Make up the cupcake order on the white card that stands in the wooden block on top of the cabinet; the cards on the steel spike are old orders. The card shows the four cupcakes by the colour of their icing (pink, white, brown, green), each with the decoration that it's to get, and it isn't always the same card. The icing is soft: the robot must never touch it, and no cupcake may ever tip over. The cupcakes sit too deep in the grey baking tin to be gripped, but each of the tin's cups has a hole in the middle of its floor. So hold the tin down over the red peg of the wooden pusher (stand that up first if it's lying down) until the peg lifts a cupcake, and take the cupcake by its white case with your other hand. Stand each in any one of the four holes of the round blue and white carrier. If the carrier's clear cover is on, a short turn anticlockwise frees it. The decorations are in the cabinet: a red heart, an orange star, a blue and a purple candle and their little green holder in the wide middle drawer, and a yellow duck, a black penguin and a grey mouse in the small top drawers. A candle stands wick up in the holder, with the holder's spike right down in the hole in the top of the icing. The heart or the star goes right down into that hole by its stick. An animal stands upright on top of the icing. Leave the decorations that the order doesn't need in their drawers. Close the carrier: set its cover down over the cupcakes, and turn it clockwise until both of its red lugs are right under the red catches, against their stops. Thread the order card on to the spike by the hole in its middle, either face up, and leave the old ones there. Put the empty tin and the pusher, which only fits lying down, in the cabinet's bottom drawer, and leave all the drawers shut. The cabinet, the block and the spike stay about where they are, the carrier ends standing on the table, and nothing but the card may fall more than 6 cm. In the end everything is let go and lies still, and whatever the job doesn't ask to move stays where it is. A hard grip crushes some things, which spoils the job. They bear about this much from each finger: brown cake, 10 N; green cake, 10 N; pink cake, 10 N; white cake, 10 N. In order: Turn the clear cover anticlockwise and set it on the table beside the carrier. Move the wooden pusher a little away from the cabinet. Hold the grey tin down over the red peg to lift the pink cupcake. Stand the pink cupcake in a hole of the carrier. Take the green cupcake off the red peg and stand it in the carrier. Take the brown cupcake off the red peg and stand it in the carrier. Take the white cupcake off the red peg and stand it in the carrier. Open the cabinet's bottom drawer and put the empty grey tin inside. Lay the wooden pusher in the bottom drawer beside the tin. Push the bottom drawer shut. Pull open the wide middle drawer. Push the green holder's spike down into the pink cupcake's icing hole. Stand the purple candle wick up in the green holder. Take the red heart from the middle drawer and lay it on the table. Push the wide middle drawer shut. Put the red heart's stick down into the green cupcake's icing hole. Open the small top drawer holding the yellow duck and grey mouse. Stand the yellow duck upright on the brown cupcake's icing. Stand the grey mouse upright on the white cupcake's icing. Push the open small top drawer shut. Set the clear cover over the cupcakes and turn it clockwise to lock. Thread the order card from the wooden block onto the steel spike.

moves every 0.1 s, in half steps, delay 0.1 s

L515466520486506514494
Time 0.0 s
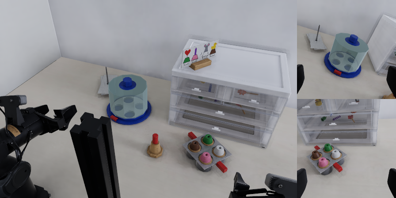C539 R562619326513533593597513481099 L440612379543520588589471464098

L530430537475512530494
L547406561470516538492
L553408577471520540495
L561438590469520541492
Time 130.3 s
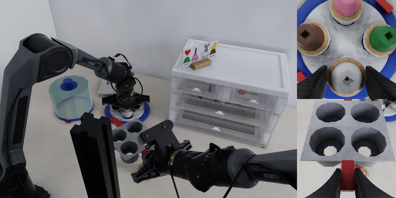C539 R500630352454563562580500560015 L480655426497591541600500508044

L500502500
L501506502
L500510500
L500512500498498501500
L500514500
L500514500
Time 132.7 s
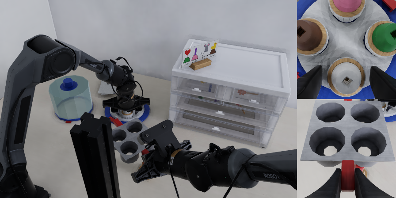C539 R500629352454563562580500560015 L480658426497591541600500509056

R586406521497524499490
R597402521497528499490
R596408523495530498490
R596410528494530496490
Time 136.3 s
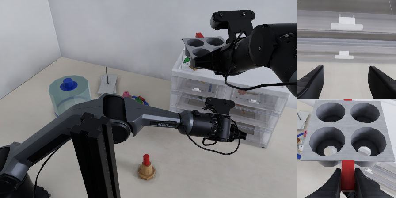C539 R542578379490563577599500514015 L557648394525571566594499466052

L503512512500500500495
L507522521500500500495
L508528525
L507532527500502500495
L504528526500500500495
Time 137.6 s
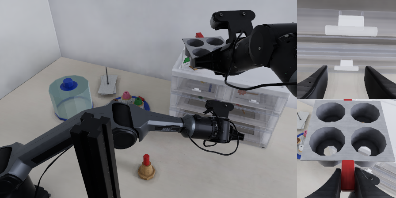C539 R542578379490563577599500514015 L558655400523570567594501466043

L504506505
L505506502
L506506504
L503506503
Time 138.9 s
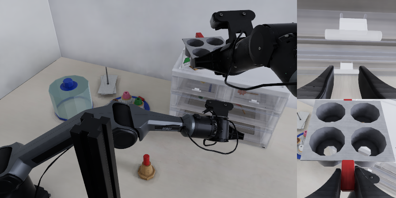C539 R542578379490563577599500514015 L559656401524570567594500466028

L501502497500502500492
L501502497500502500492
hold
hold
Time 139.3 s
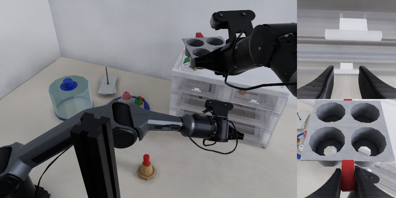C539 R542578379490563577599500514015 L559656401525570567594500466028

hold
hold
L490502471
L481504443496500502490
L481504449
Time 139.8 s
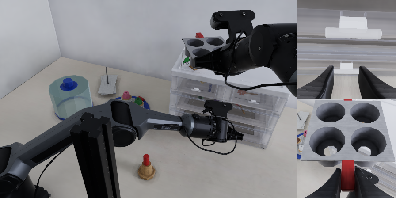C539 R542578379490563577599500514015 L558656399525570566594500465028

L480504435
L475504424494498502490
L478504436
L478504431
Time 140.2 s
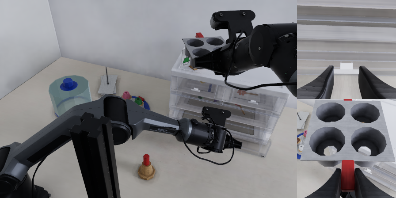C539 R542578379490563577599500514015 L554656390525571566594500465028

L474504422494498502490
L478504436
L477504427494498502490
L474504420494498502490
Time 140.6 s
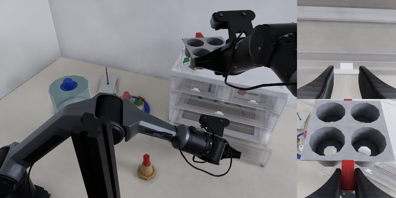C539 R542578379490563577599500514015 L551656381524573564594500465028

L479504433
L478504431
L479504433494498500490
L477504429494498500490
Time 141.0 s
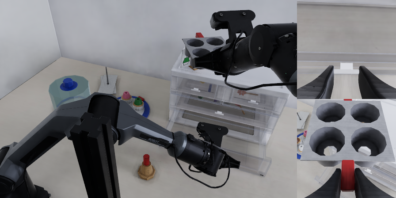C539 R542578379490563577599500514015 L548656372524574563594500465028

L483504449
L485504454
L487504458
L487504458
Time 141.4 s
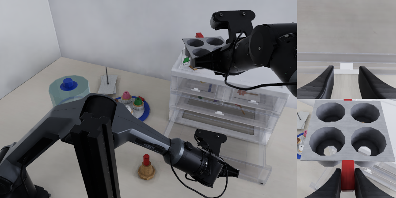C539 R542578379490563577599500514015 L545656366524574563593500465028

L488504460496498502490
L489504463
L492504469
L493504466
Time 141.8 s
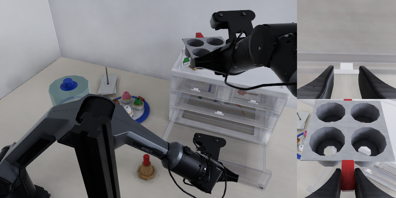C539 R542578379490563577599500514015 L544656363524574562593500465028

L492504464
L491504463494498500490
L493504468
L496504474
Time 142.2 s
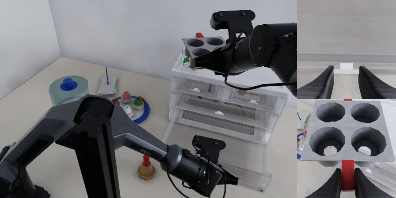C539 R542578379490563577599500514015 L543656360523575562594500465028

L495504478
L496504480
L496504480
L496502480
L498502484
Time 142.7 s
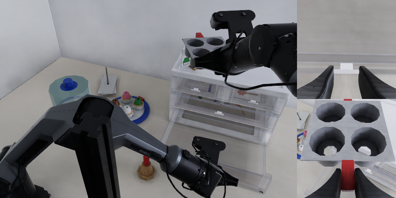C539 R542578379490563577599500514015 L543656359523575562594500465028

L498502490
L500502496
hold
hold
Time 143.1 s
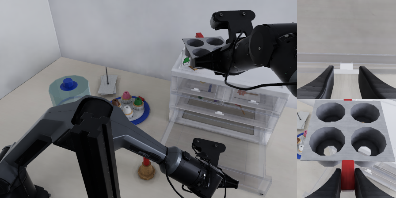C539 R542578379490563577599500514015 L542656358523576561594500465028

L502502499500500500518
L502502499500500500518
L501500502502500499512
L502492514
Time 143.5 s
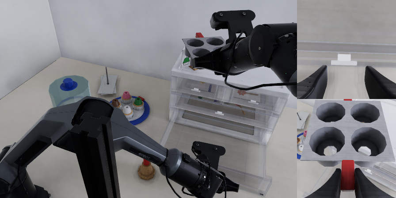C539 R542578379490563577599500514015 L542658355523578559594499465044

L501490517
L501492517
L501492513
L499494509
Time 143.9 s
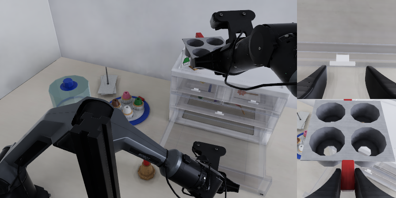C539 R542578379490563577599500514015 L543657355523577560594499465045

L499496507
L498496505
L497498503
hold
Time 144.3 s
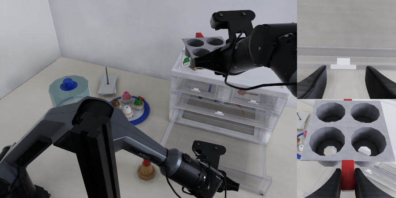C539 R542578379490563577599500514015 L543657356523576560594499465045

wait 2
L494470496
L489440489500502500500
L477410490500506500500
L466398490501508502500
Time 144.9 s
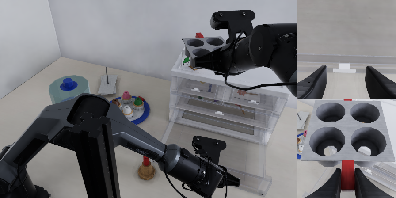C539 R542578379490563577599500514015 L542651357524576561594498465045

L454394493499512503500
L448390493499514503500
L440400501498522505500
L434412508499528507500
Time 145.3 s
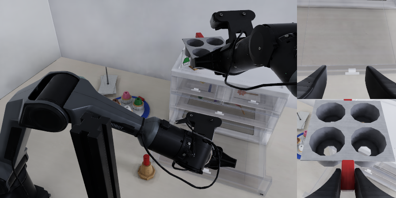C539 R542578379490563577599500514015 L536631357529575560591497460045

L420444520495540509500
L414470533492550508500
L407498542494562502500
L402514547499568498500
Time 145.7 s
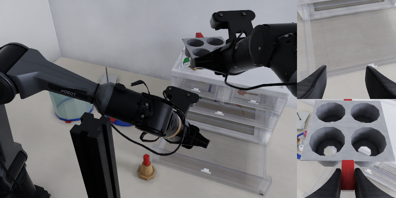C539 R542578379490563577599500514015 L521620363536577552581501442045

R512540478496494500490 L419524546504566490500
R525580455492488497490 L439526542509564485500
R532610437490484496490 L477528529508554484500
R533612432490482496490 L507528521508546484500
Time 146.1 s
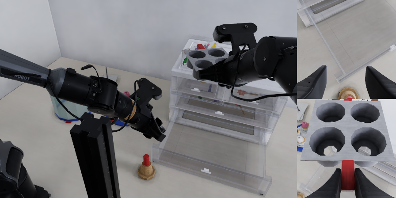C539 R545587374488567573598499517015 L505624373553576538557502418045

R533606432492480497490 L530522509505534485500
R534604434494480496490 L537520506504524488500
R525602455494478496490 L528514504501512493500
R519602477491478495490 L518506501500506494500
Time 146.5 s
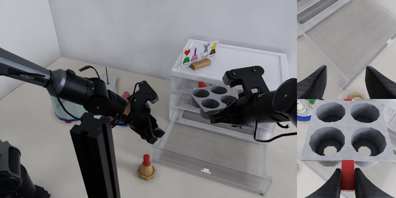C539 R550607363481573566596499528015 L508628374563572529541502409045

R506596515491476495490 L510500503500502494500
R496600543487474495490 L510498504500500494500
R490594554488478496490 L509498505500500494500
R488582555490480496490 L509498505500498494500
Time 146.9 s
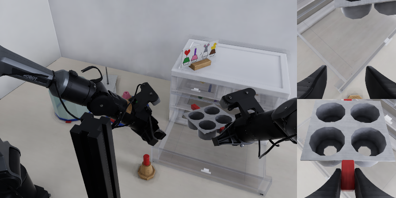C539 R552623364475578557591499542015 L509629374563572527539501408045

R489568541495486498490 L506498504
R491560525498492501490 L503500503
R494556511
R494556502
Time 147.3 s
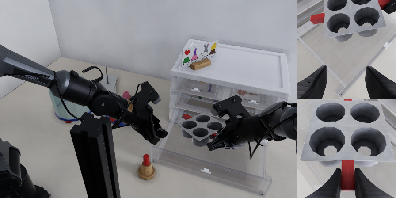C539 R550635371472581552587499549015 L510628375565570528540500408045

R496556500
R496552502
R499540507
R499530509
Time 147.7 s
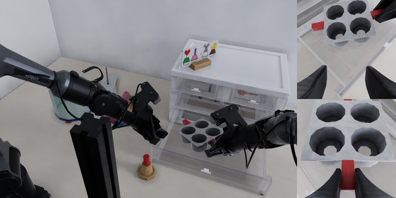C539 R551643373472580553587498549015 L510628375565570528540500408045

R499520507
R497510510
R499502507
R497500503
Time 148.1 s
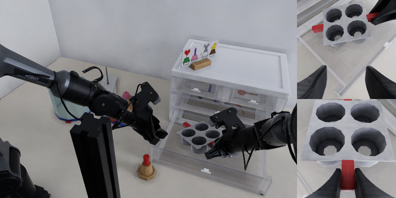C539 R552647374473581552587498549015 L510628375565571528540500408045

R496500500
R497500497
R497500497
R495498498
R497500497
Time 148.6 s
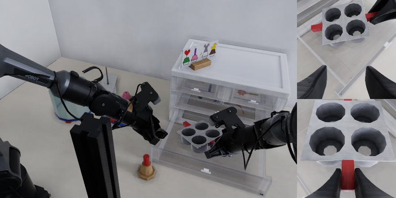C539 R552647375473581552587498549015 L510628375565571528540500408045

R497500497
R497500497
R496500495
R497500497
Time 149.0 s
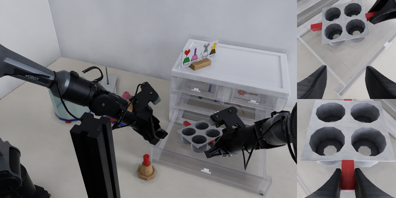C539 R552647375472580553587498549015 L510628375565571528540500408045

hold
hold
hold
R499506498
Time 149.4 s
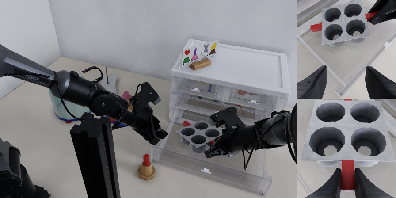C539 R551647375472580552587499549015 L510628375565571528540500408045

R500510500
R499512498
R499514498
R501512497
R502512499
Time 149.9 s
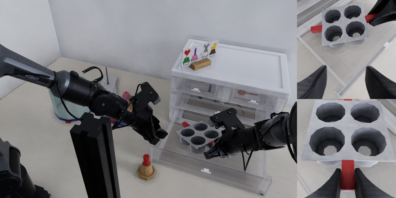C539 R551648375471580552587500549015 L510628375565571528540500408045

R502508499
R502506499
R504504498
R504506498
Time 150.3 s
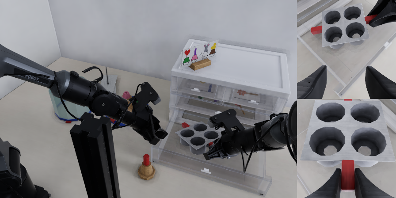C539 R551649375471580552587500549015 L510628375565571528540500408045

R504506498
R502504499
R503502501
R502502499
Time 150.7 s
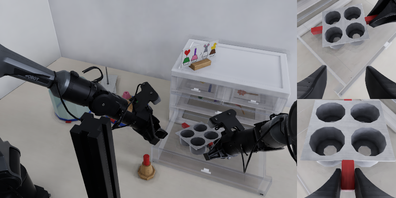C539 R551649375471580552587500549015 L510628375565571528540500408045

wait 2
R502502499497500499518
R500502500497500499518
R500502500500498500514
hold
